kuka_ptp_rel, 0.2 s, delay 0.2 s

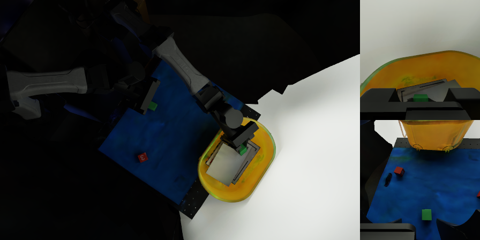R joints 47 100 75 -28 20 34, 320 39 109, 64 18 -74, 15 -98 -11, 74. L joints -13 156 147 -13 3 -1, 699 74 100, 88 -27 -39, -28 -96 4, 26. Camera 517 -55 1066, -6 9 -99, 83 56 0

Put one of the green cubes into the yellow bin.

R: PTP_REL {A1 0.13, A2 -0.02, A3 -0.63, A4 0.01, A5 0.37, A6 -0.41}
R: GRIP(74.0)
L: PTP_REL {A1 0.02, A2 -0.06, A3 -0.10, A4 0.05, A5 0.02, A6 0.01}
L: GRIP(0.0)
